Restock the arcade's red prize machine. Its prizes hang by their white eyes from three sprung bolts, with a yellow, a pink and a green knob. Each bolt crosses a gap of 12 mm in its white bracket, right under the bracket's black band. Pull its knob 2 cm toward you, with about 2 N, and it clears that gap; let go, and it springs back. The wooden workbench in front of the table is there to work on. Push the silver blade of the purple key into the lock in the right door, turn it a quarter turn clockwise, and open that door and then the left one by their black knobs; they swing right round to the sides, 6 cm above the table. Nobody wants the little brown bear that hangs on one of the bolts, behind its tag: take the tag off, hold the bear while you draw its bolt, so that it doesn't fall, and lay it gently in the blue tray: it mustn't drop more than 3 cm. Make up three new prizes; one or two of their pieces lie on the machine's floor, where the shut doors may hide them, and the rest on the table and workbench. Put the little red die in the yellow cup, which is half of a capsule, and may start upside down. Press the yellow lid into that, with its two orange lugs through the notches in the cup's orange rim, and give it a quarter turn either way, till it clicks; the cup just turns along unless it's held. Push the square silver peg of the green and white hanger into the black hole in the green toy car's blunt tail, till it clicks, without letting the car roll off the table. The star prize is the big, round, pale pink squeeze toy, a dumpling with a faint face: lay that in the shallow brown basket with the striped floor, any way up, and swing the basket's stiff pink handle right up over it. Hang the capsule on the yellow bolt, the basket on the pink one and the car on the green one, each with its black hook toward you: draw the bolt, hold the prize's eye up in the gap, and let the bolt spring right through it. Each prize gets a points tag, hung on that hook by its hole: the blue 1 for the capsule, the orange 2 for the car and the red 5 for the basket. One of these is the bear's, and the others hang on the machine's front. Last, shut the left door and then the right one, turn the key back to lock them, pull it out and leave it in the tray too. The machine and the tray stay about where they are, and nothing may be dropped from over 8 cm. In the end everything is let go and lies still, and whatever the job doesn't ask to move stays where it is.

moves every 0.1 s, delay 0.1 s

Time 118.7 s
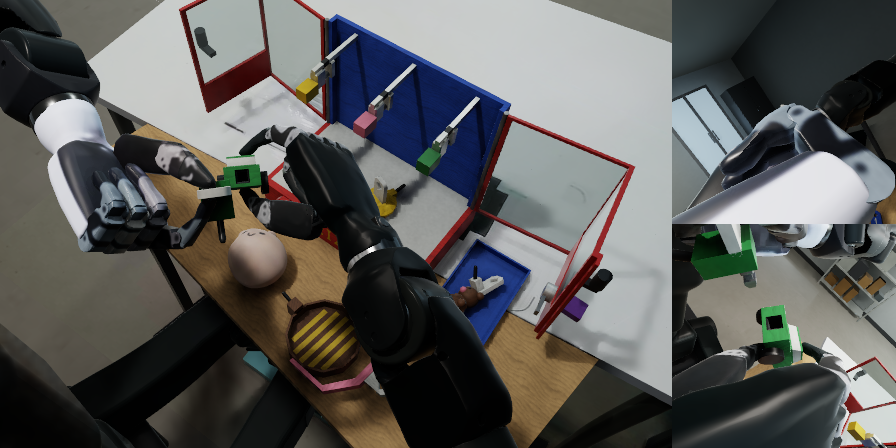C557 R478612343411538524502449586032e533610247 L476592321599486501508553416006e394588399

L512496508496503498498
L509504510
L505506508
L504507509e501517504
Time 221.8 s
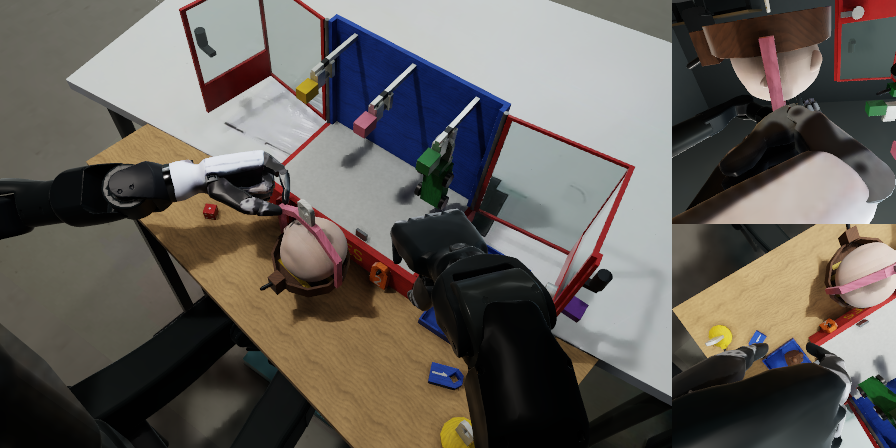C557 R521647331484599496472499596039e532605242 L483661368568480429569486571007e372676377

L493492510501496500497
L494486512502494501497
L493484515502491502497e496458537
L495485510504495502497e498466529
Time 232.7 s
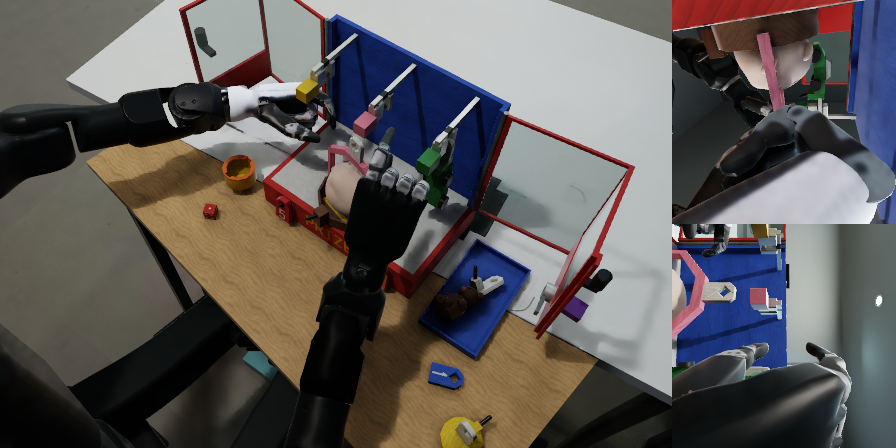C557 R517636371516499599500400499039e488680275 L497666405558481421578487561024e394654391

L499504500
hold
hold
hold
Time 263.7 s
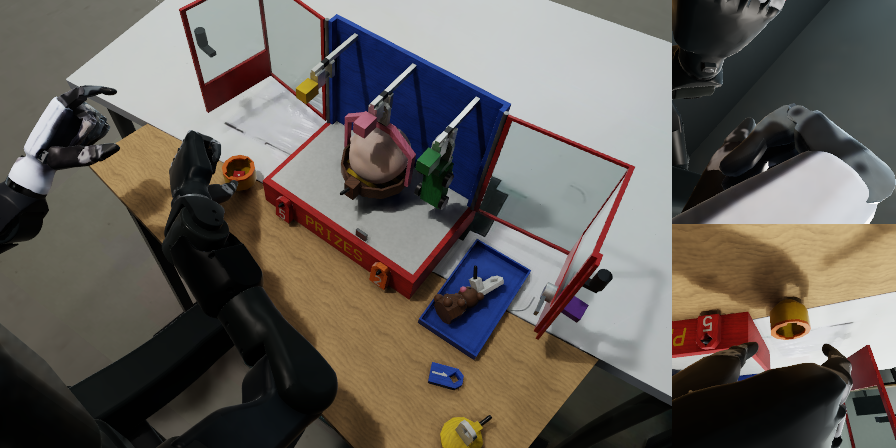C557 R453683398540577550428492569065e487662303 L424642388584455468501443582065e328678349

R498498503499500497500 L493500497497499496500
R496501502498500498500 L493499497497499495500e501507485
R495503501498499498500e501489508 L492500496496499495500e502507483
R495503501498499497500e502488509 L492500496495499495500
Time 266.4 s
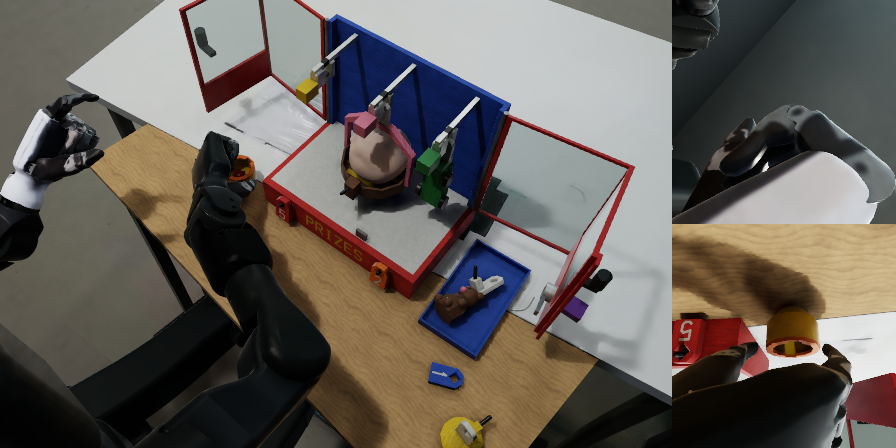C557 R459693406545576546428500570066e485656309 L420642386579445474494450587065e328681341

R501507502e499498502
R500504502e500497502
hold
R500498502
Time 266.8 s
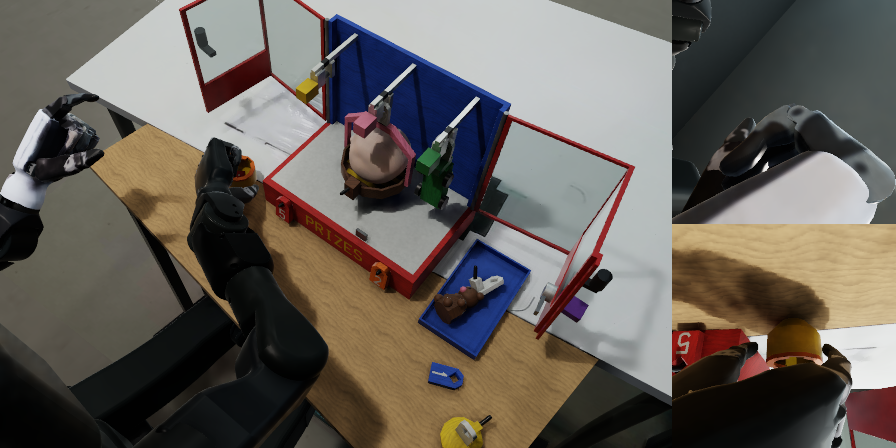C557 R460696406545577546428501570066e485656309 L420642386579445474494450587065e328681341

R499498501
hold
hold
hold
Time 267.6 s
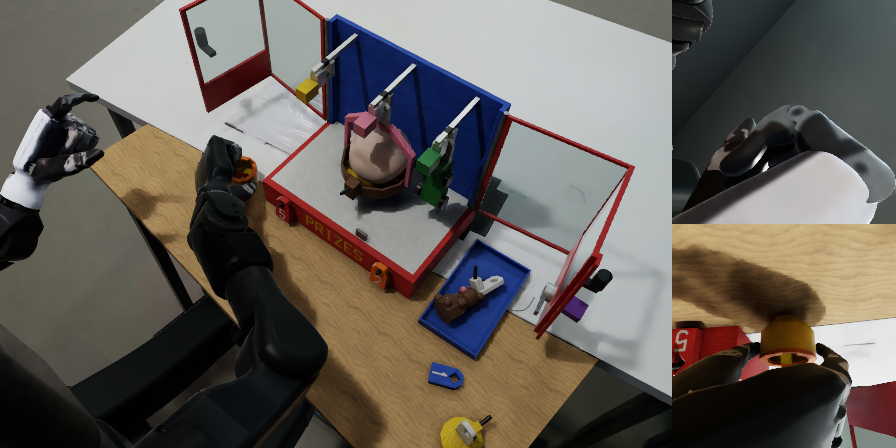C557 R460695406545576546429499570055e485656309 L420642386579445474494450587065e328681341

R500500500500500500460
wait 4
R501486500 L504503497
R501473500 L508506493
R498463497504498498490 L512508490
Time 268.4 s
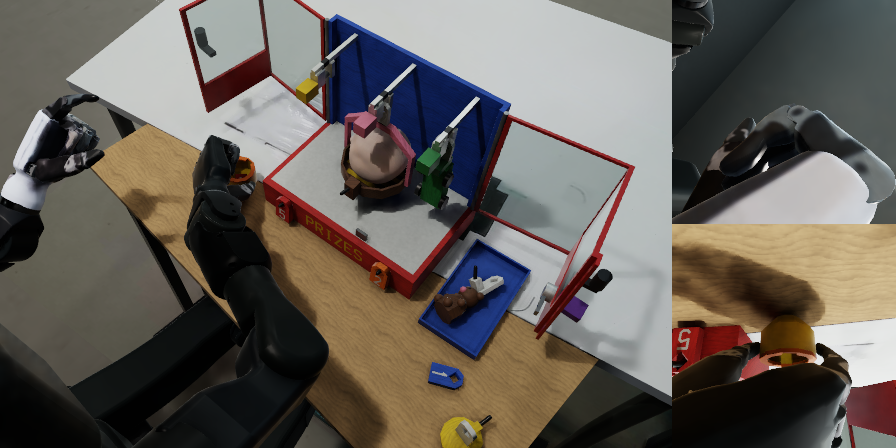C557 R459694406545577546429500570055e486655309 L420643385579445474494450586065e329682340

R499459493507497496490 L514509489
R499463490507496496490 L514508490
R500464489506496496490 L516503491
R501464487506497495490 L517498493
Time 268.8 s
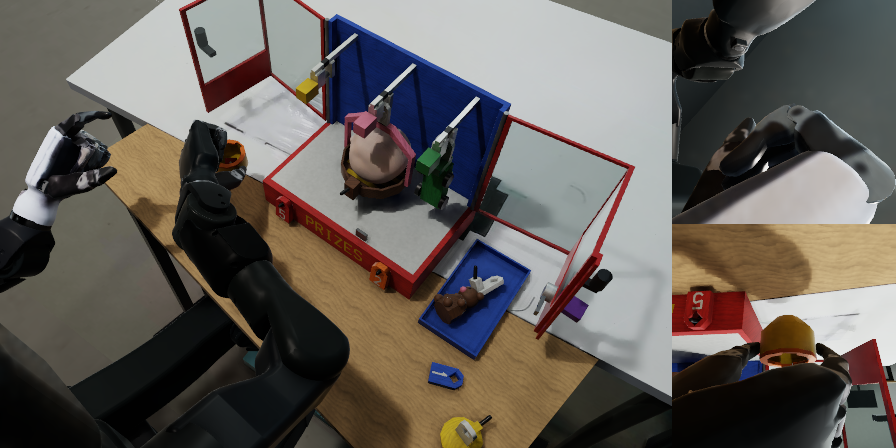C557 R457680403546572553426498567055e492652308 L425646381580445474494451587065e333685336

R500463487507497496490 L517494493
R498464487507496496490 L514491494
R499464486507497496490 L512491495
R499464486507497496490 L511491496
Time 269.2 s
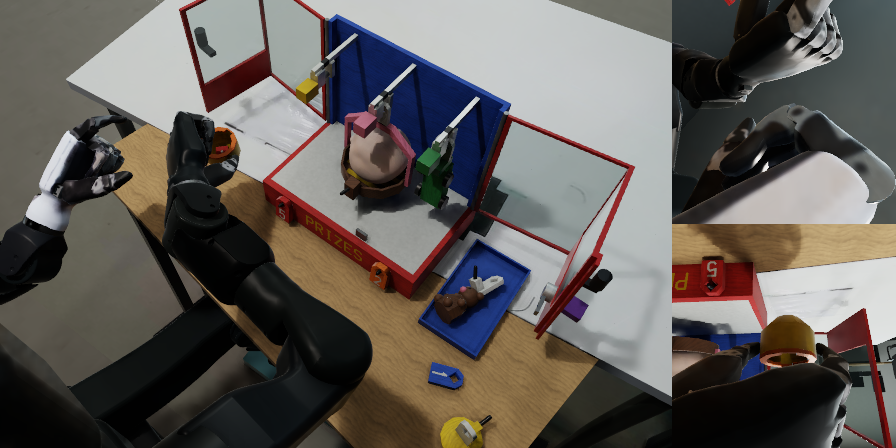C557 R456666397547564561423497563055e498648306 L430645379580445475494451587065e338688336

R497464485507497496490 L507494497
R497464484507497495490 L504496498
R496465484507496495490 L502498498
R494466482508496495490 L502498498
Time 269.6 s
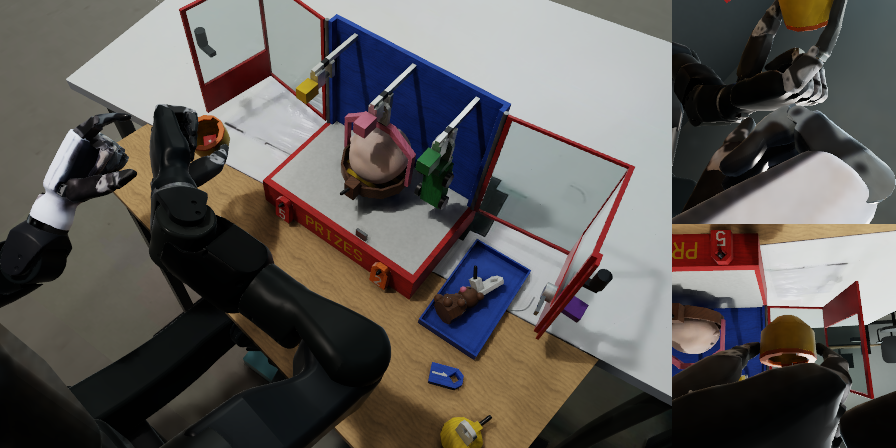C557 R454654391548556568420496560055e502643305 L432644378579444475493451587065e340689336

R491467481509497495490 L502499499
R489470481508497495490 L502499499
R485476480507497494490 L502499499
R484482482507497493490
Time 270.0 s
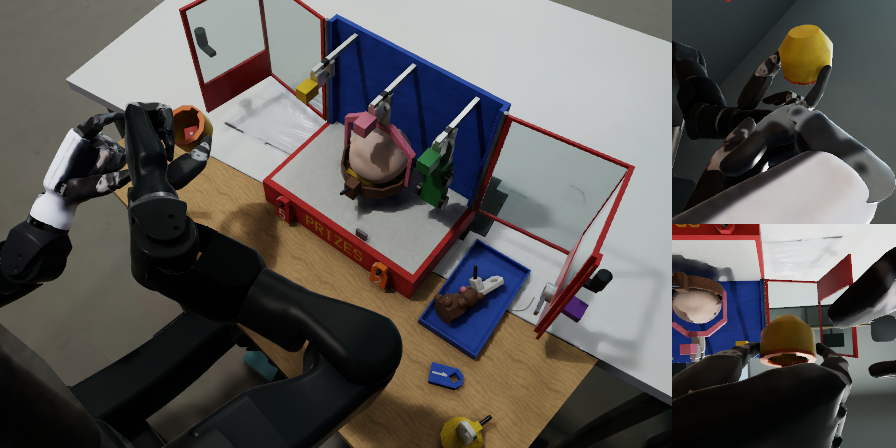C557 R451642384549544575418495557055e504640305 L432644378579445475494451587065e340689336

R483489484506497494490
R485492487505497496490
R487494490504497497490e498493505
R490496491503498497490e499493505
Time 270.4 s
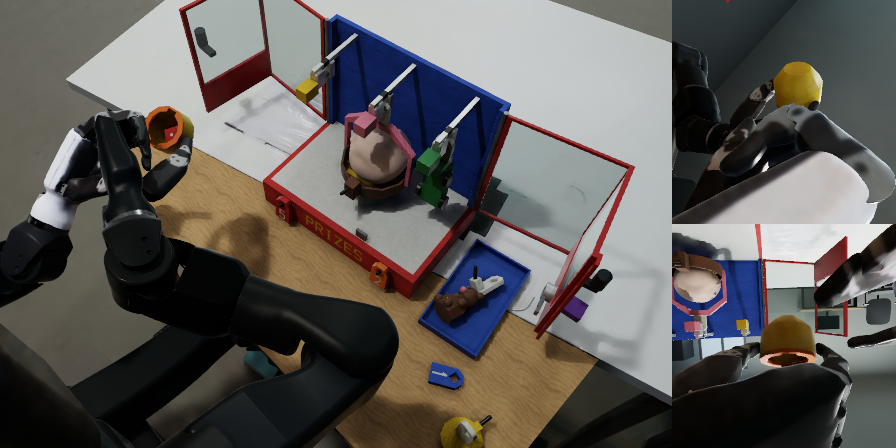C557 R446637378550534580416497554055e504639306 L432643378579445474494451587065e340689336

R492497492503499497490
R493497493502499497490
R492499494502498497490
R493498494502498497490
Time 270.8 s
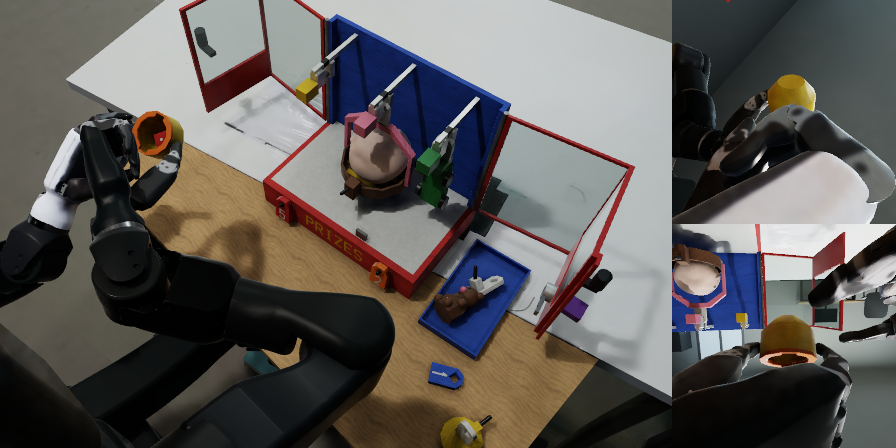C557 R444636375550529581415498553055e503638307 L432643378579445474494451587065e340689336

R493500494502499498490
R494499495
R496501497
R498501499
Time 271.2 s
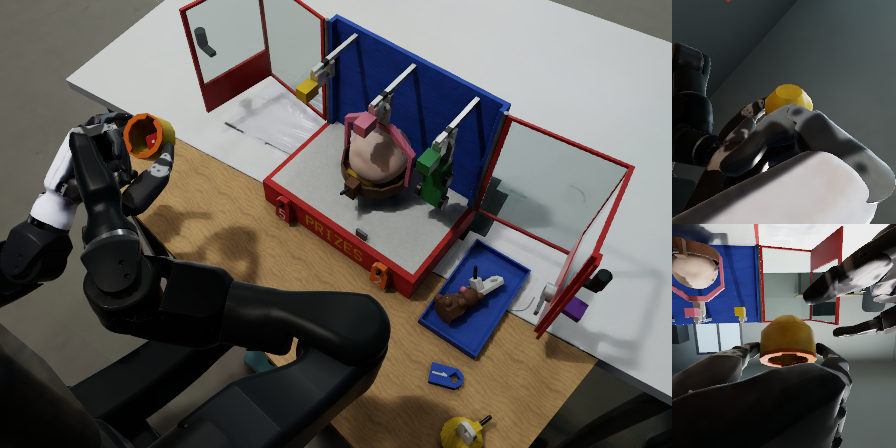C557 R442635374550526583415499552055e502638308 L432643378579445474494451587066e341689336

hold
hold
L506495501500501501500
L513490502500501503500
L516486498
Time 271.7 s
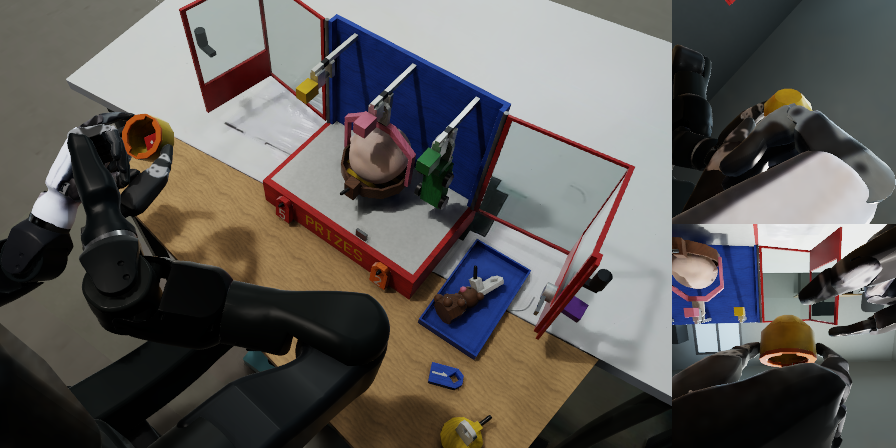C557 R442635373550525583415499552055e502638308 L434643378581447474495451587066e342690337

L516484495
L513488495
L510490496
L506494498
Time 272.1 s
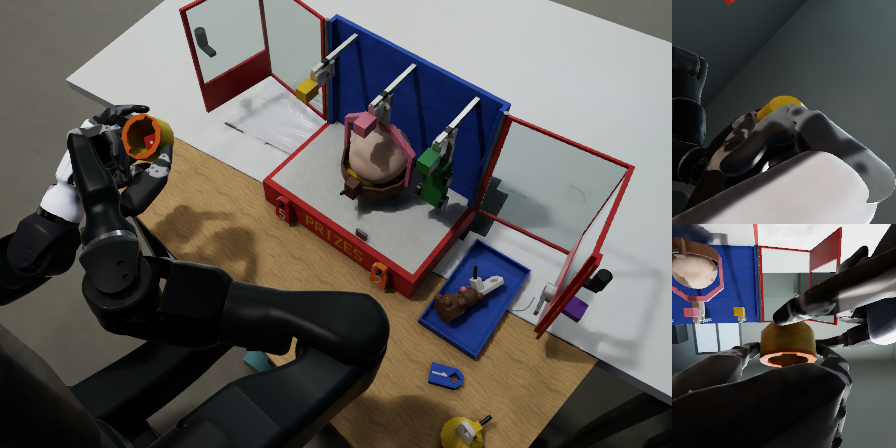C557 R441635373550525583415499552055e502638308 L439639377581447474496451587066e348691340

L503497499
hold
hold
hold
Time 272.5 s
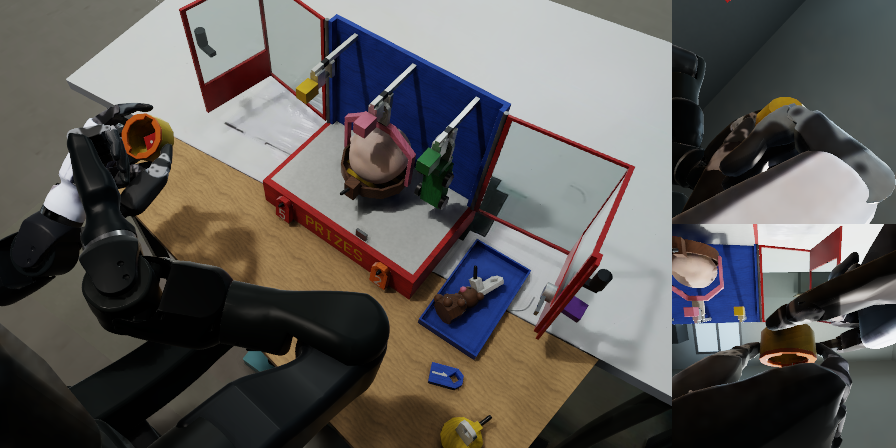C557 R442635373550525583415499552055e502638308 L441638376581447474496451587066e350692340

L500500500500500499460
L500500500500500499460
L499499501500500500460
L499499500500500500460
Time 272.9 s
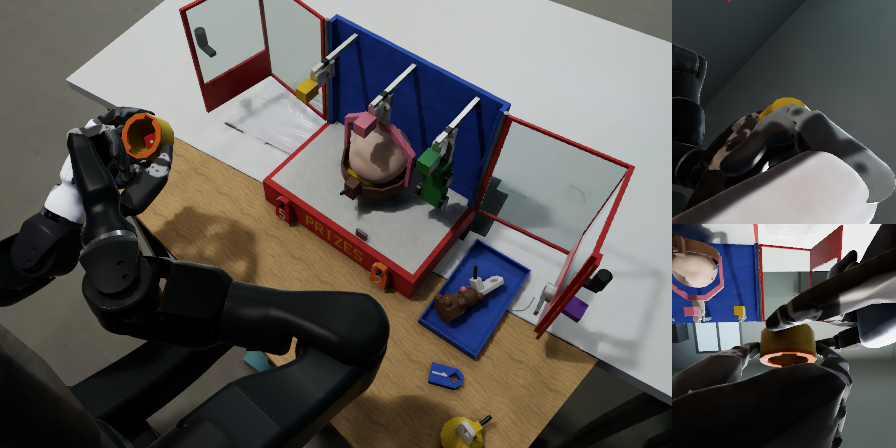C557 R442635373550525583415499552055e502638308 L441638376580447473497451587055e350692340

L499500501500500500460
hold
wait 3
R500500500500500499521
R500500500500499499521
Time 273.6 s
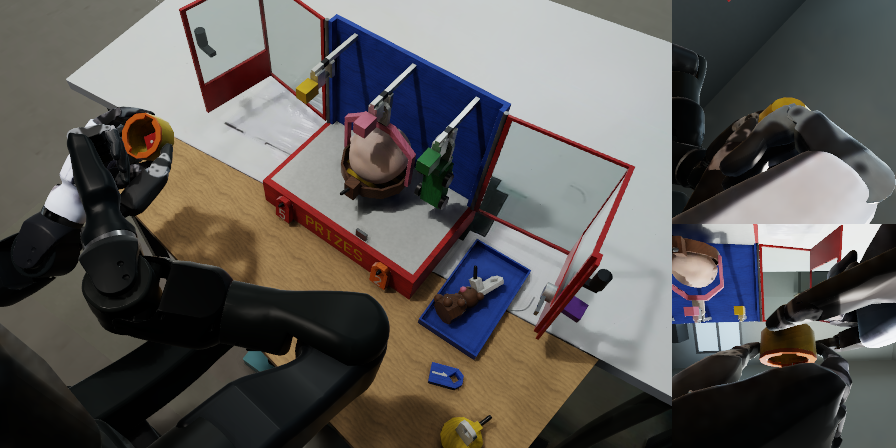C557 R442635373550525583415499552055e502638308 L441638376580447473497451587055e350692340

R500500500500499500513
hold
hold
hold
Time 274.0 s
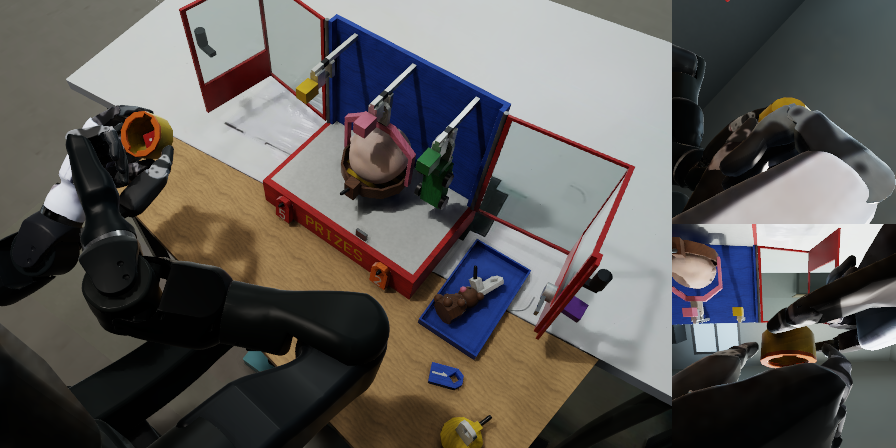C557 R441635373549525583414499551065e502638308 L441638376580447473496451587055e350692340

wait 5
R495498492
R492496486
R489495485
R489497487
R491498490
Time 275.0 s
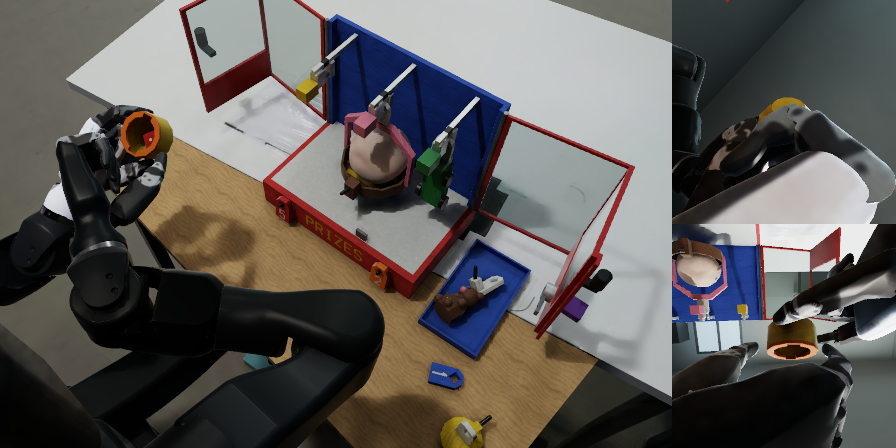C557 R440634369550525583415498552065e501639309 L441638377580447473496451587055e350692340

R494501492499500501500
R496502493499500503500
R497504492500499504500
R498504492500499505500 Le503502495
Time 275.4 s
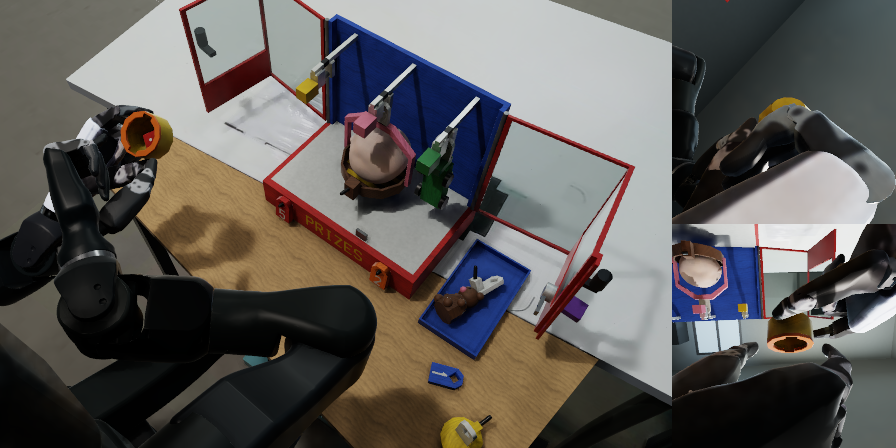C557 R438633366549525583414497552065e499639310 L441638377580447473496451587055e350692340

R499506492499500506500 Le503502494
R500504495499500504500
R500503497
hold
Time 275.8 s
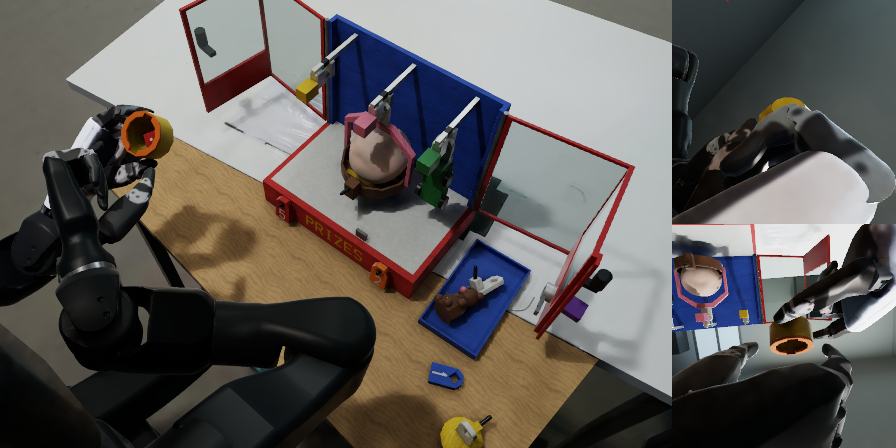C557 R437634364547528584414492551065e499643308 L441637376580447473497451587055e350692340

hold
hold
hold
hold
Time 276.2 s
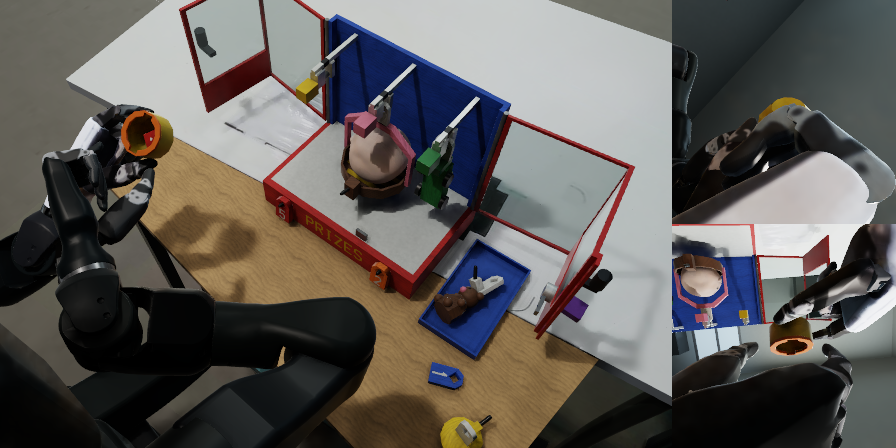C557 R437634363547528584414492551065e499643307 L441637376580446473497451587055e351692339

R507510497500501508460
R514519494500501516460
R522530491498502520483
R528535489497504520500e508552442
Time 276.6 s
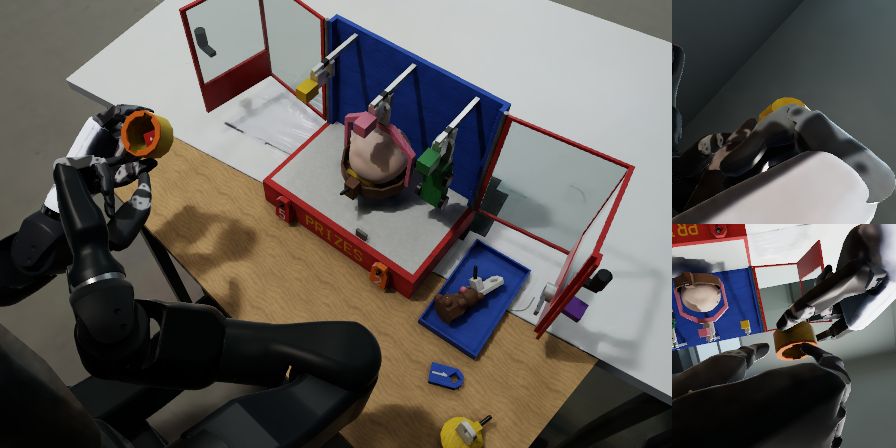C557 R439637362541533585416478549032e500650302 L441637376580446473497451587055e351692339

R521526493496504512500e502538458
R523526491496506512500 L503500498501502501490
R523524488498505515500 L506499497501504503490
R520522489498505512500 L504499498501503502490
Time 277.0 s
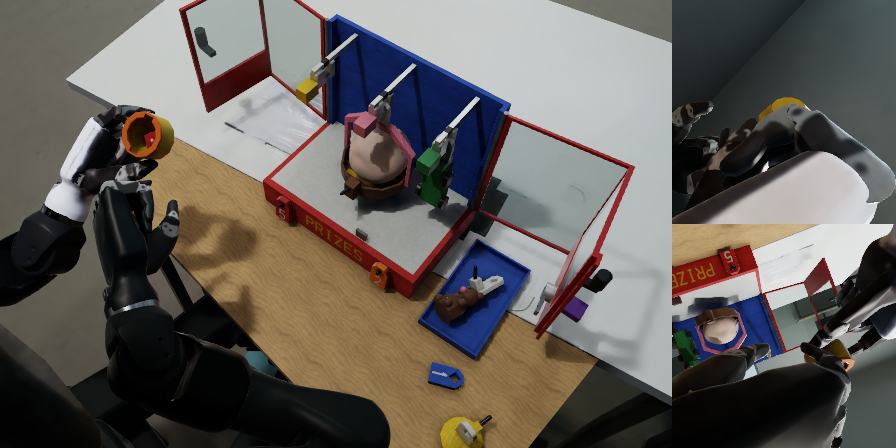C557 R446645358536543583423463552031e502663286 L441638376580447472498450587055e351692340

R523523488497506512500 L506499498501505503490e500498507
R525522486497506515500 L509499496501508506490e499496513
R522518489498505511500e492523459 L506498498502505504490
R523519487497505511500e488524455 L506496497503506504490
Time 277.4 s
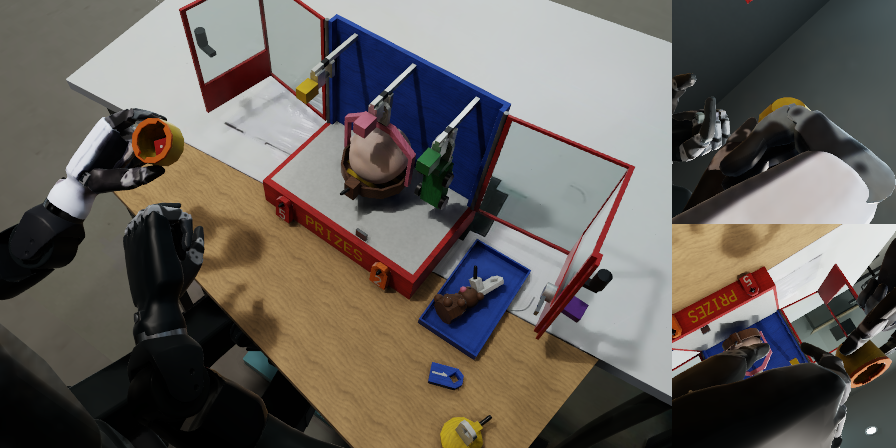C557 R454652354533550580434451557031e502671272 L444638374581452465508450586055e350691342

R528521484496507516500 L510497495502508506490
R522517487497506512500 L507497497502506504490
R524515486497505511500e488513462 L507496496503506504490
R528514484497505515500e486513457 L509498495502508507490
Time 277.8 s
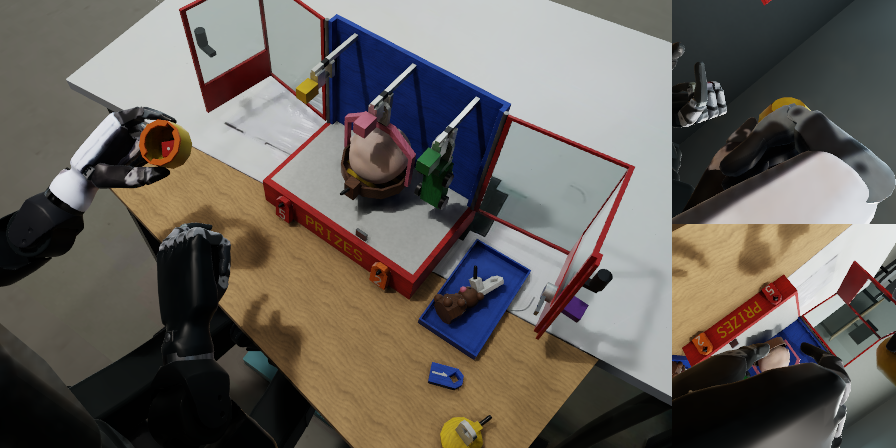C557 R462657349528558577447442562031e499677257 L447638373580458457518449584055e350689348

R524512487498506511500 L507497497502506505490
R524513486497506511500 L506495496503506504490
R528512484497506516500 L509497495502508506490
R524507487499505510500e485508472 L507497497502506505490
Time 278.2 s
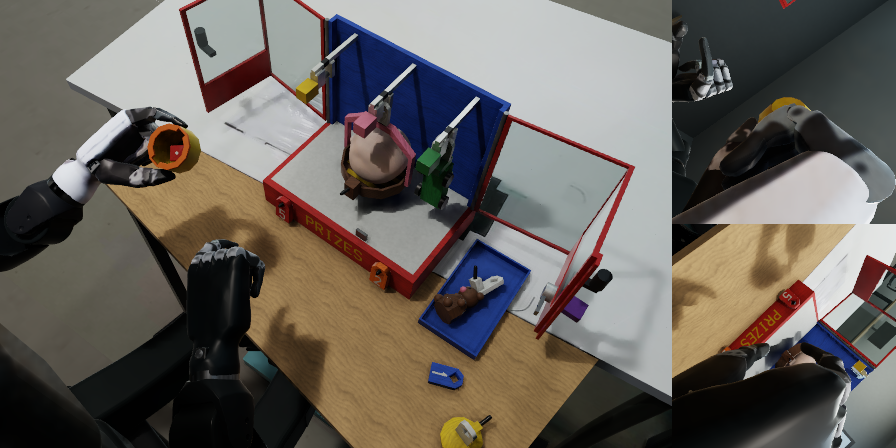C557 R471662344520565573464435567031e495680246 L450638371579465449530450581055e350687354

R524507486498505509500e480509471 L506496496503506505490
R527511483497506516500 L508497494502508507490
R521507487499505511500 L506497496502506505490
R525507486498506510500e488503479 L506495496503506505490e500482528
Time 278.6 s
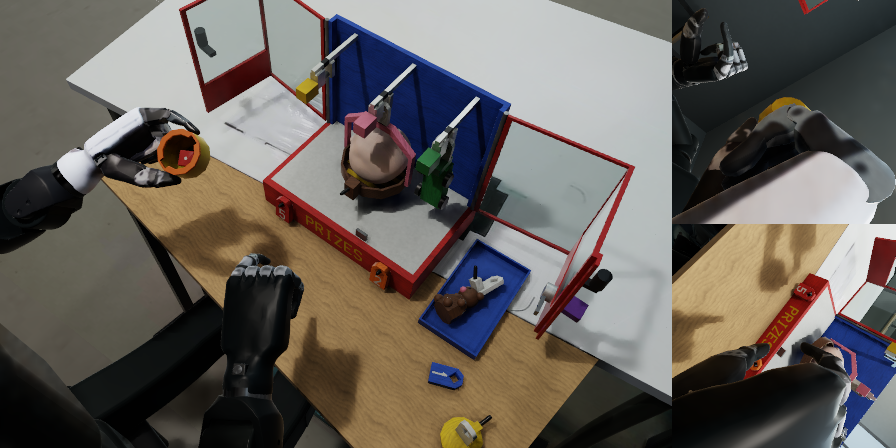C557 R480664339513569571479432570031e492681236 L453637370576472442541451577055e351683362

R528508483497506515500e486503478 L508497494502508507490e499475536
R523505487499506510500 L506496497503505505490
R523507486499505510500 L506495497504505506490
R528508483498506515500e490500483 L508497495503507508490e497451550
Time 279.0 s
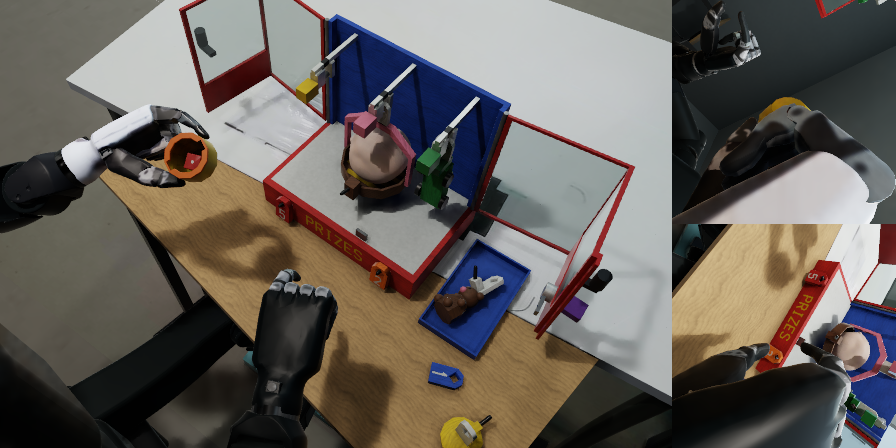C557 R489666334505572569495431572031e489682229 L456637367573478435551454573055e351676372

R526506486497506509500e486504489 L505496498505505506490
R523507486498506510500 L505493499506504506490
R525508484498506516500 L507495496503506508490e506456534
R523506487498505510500 L505494498504505506490
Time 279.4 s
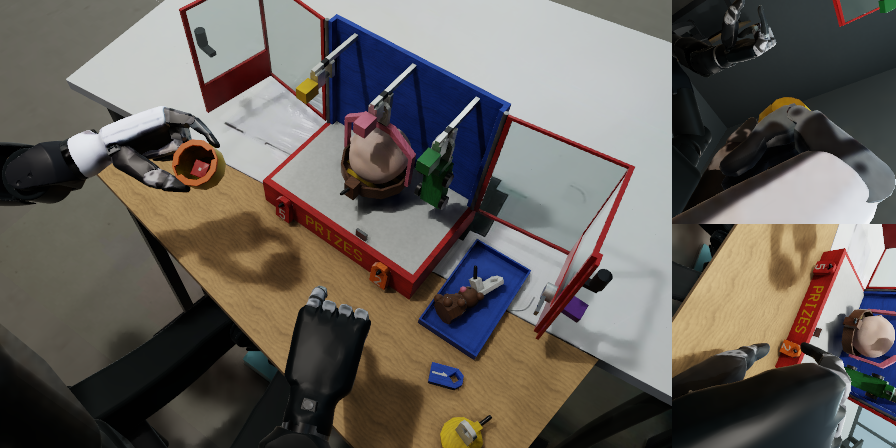C557 R497668329495574567513434574031e486682225 L458638365569486429562459567055e351662385

R526505485498506509500e492502493 L505491499505504505490
R529506482498506514500e490503494 L506494496504506507490
R523506487499506510500 L505495497504504505490
R522506486498506510500 L505493498504504506490e509463519
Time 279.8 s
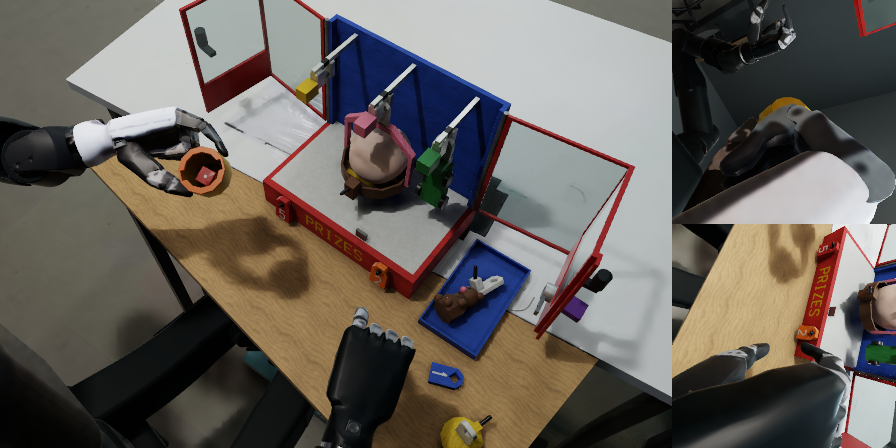C557 R508670323488574566529439574031e485681221 L460636363563494423570463561055e354650394

R525506482498506516500 L507496496503505509490e512457520
R525505485498506510500e497501498 L505492500504503505490
R526506484498506509500e496502500 L506489500504504504490
R526506483499506515500 L507494497503505508490e512462513
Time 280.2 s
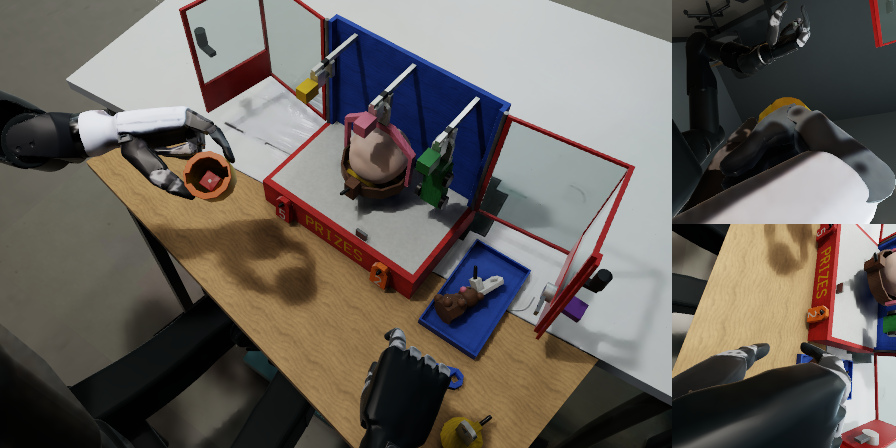C557 R516672317479573566543447573031e485680219 L462636360558501419578469555055e358638399

R521505487499505510500 L505495498503503505490e510464511
R524505485498506510500 L506490498505503505490
R527506481498507515500e503499500 L507492496504505508490
R524505485498506510500e500502503 L505493498503504505490
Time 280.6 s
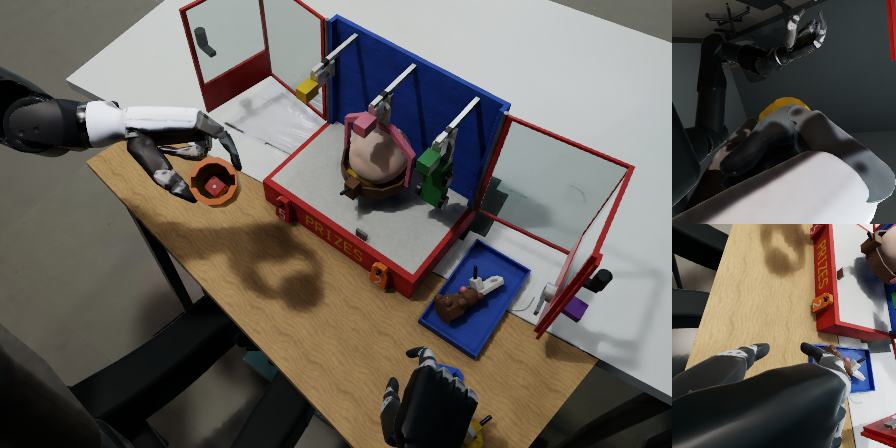C557 R523674311470569566557457570031e485679218 L464635358552509415584477549055e362627403

R522504486500506511500 L505492498504503505490
R524506483500507516500 L506495496503504509490e515459504
R522505486499506510500 L505493497504503505490
R522504486499506509500 L506488498505503504490
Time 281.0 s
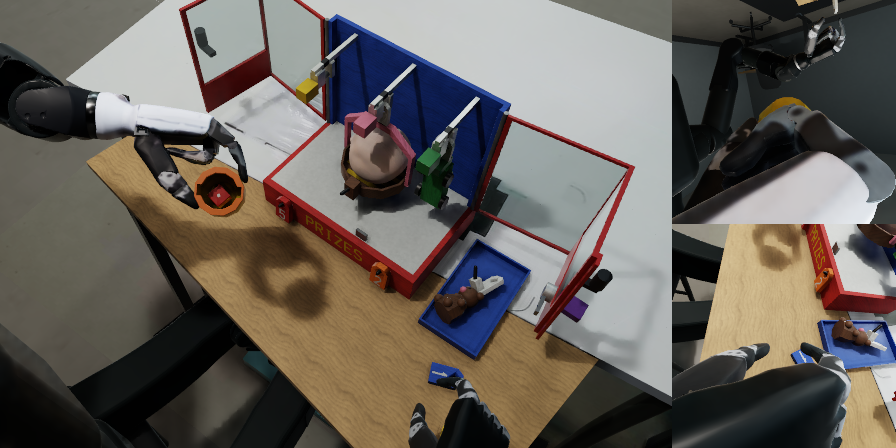C557 R531678304463564568570471565031e486679217 L466635355545516412589485543055e367617405

R521505485499506513500e505499505 L505492495503504508490
R520505486499506510500e503501507 L505493497503503506490
R517502491501505508500 L505492498504503504490
R514504492501504510500 L504495497503503505490e511472497
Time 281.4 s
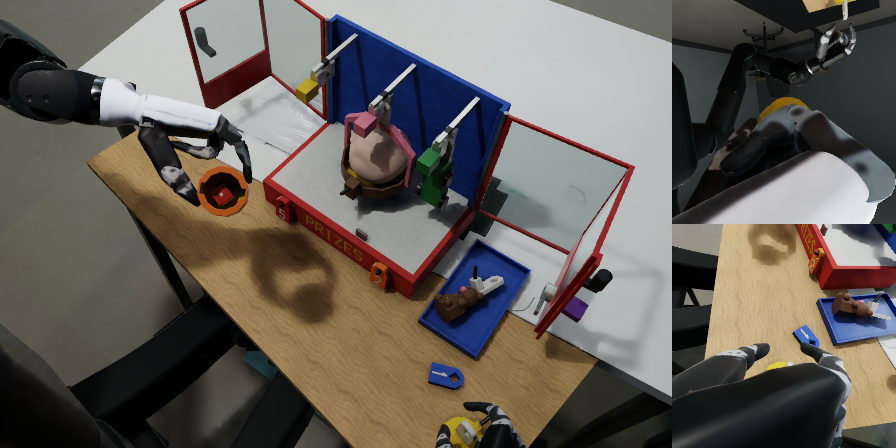C557 R538680299459560569577482561031e488678218 L467633354539522411592491538055e371607405

R515505491500504509500 L504496497502502505490e511472497
R513503492500504507500 L504493497502502503490
R509500495500503504500e502502506 L503494498
R507500496500502503500e501502507 L503497499502500501490e506480496
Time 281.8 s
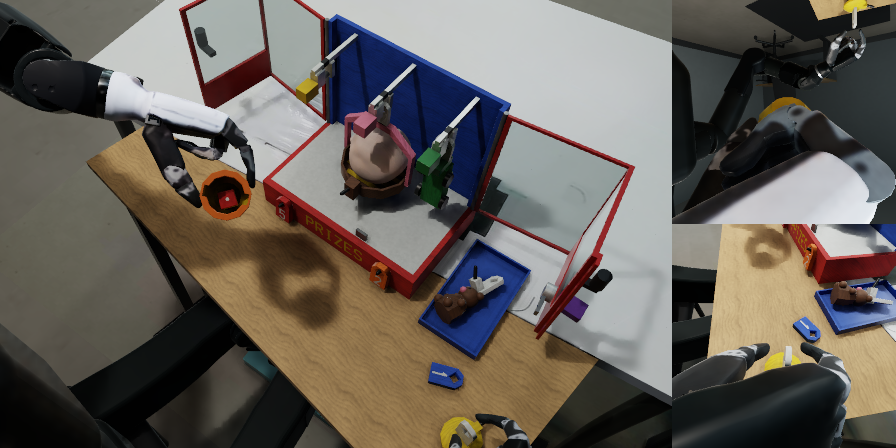C557 R542682296456555571582492557031e489677218 L468632352535526410594496535055e374599404

R507500497501502504500 L502499499501500503490e506477495
R507502496501502505500 L502495499502501502490
R507502496501502504500 L503493499502501501490
R507502496500503504500 L502497499
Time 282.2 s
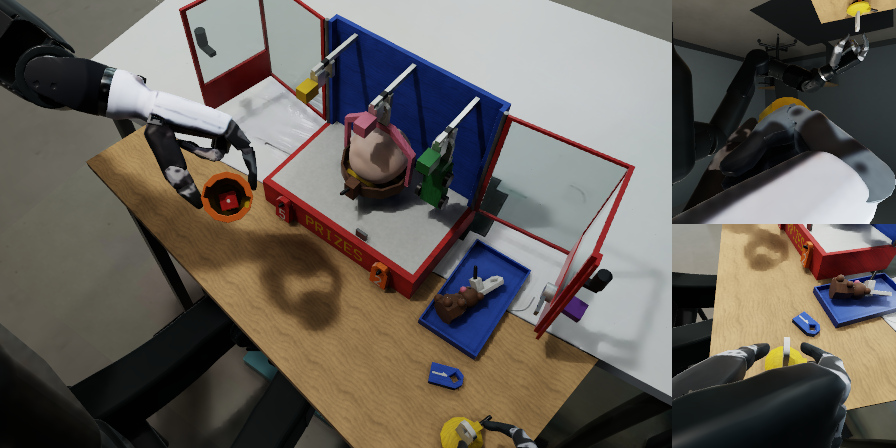C557 R544683294454552572583496555031e490677219 L468632352533528410594499534055e376593403

R506501497500502504500 L502499500501500502490e506479494
R504499498 Le505480494
R503498499 L502496502
R502498500 L502495501
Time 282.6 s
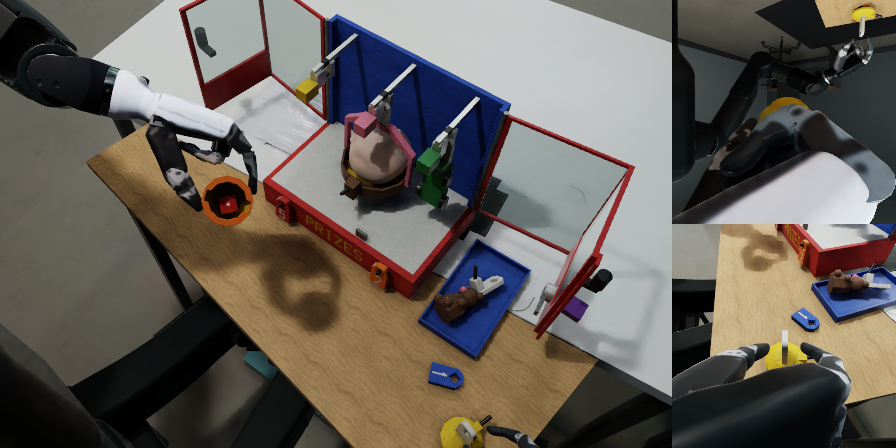C557 R546684293454550573584500554031e491677220 L468633351531530410594501533055e378589401

R502498500 L501498502
R502498500
R501498500
hold
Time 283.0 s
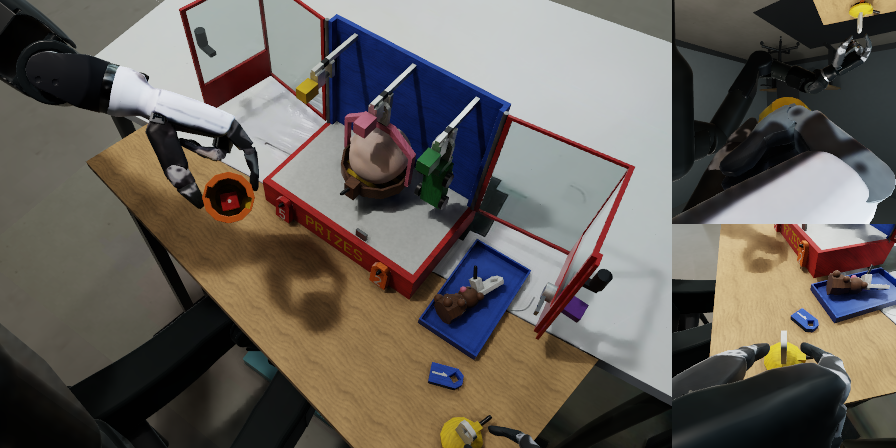C557 R546684293454550573584499554031e491677220 L469631351532530410594500533055e378588401

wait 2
R498507503
R496512506
R496513506
R495513506
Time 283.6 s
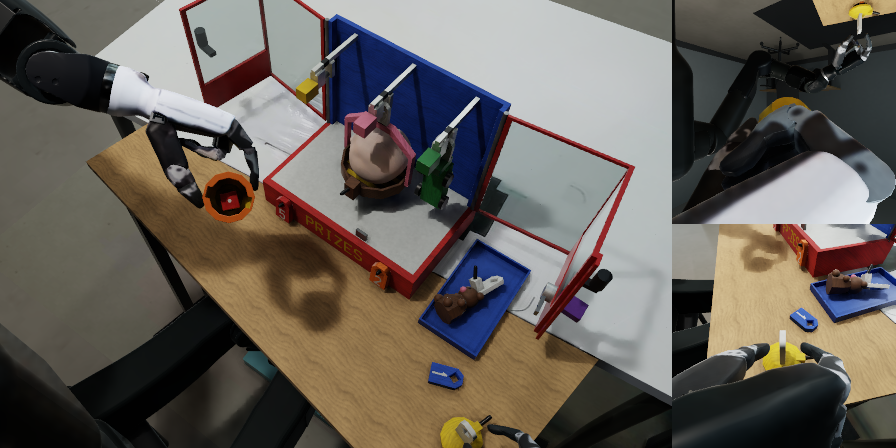C557 R546685294454550573584499554031e490678220 L469632351532530410594500534055e378588401

R497512505
R497511504
R497510504
R497509504
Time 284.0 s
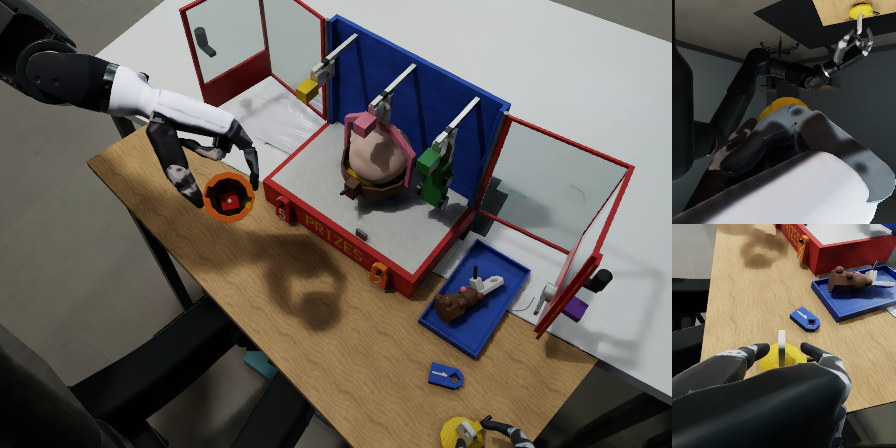C557 R545689296454550574584499554031e489679222 L469632351532530410594500534055e378588401

R497509504
R498508504e494506509
R498506502e495506508
R498503502
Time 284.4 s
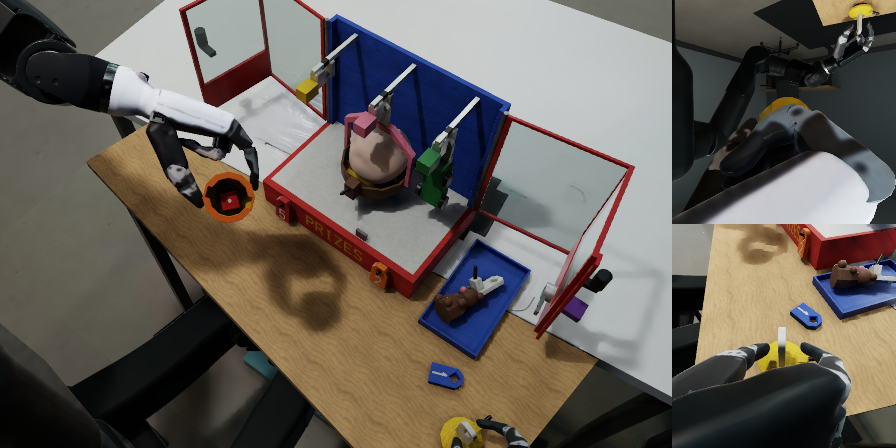C557 R544691297454550573584499554031e487681223 L469632351532530410594500534055e378588401

hold
hold
hold
R500502500500500499471
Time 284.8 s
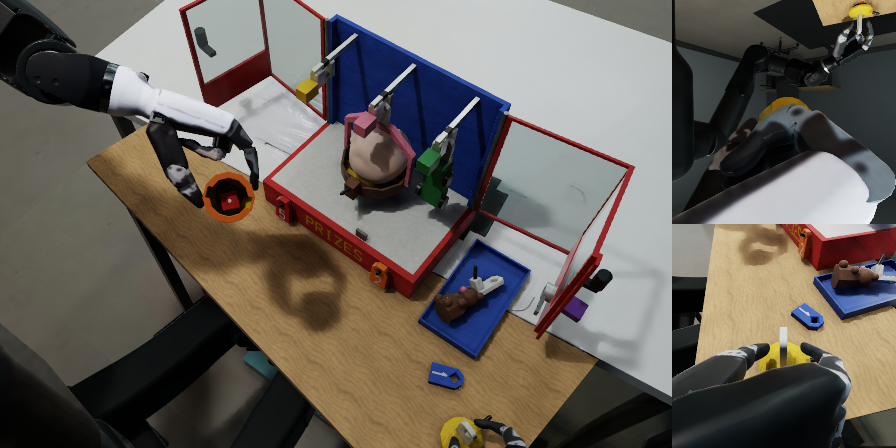C557 R544692297454550573584499554031e486681224 L469632351532530410594500534055e378588401

R500501500500500500471
R500501500500500500494
hold
hold
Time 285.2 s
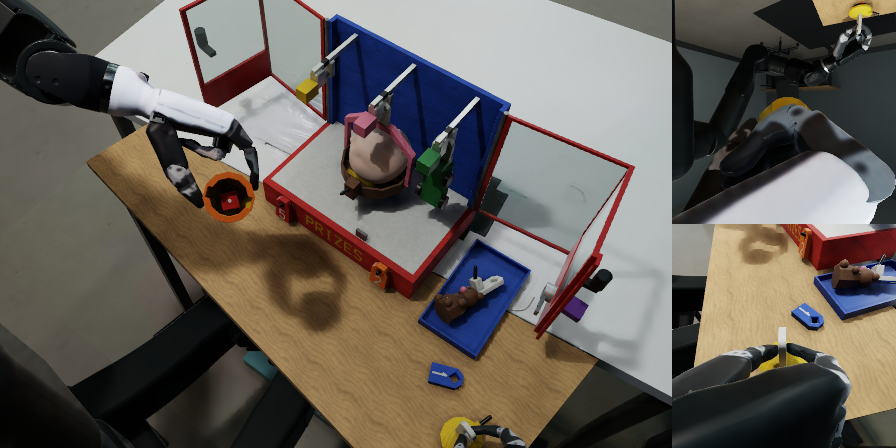C557 R543692297454550573584499554006e487681224 L469632351532530410594500534055e378588401

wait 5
R499486500
R499472501501499500498
R491464506506492496498
R485462511511487493498
R474463516512486495498
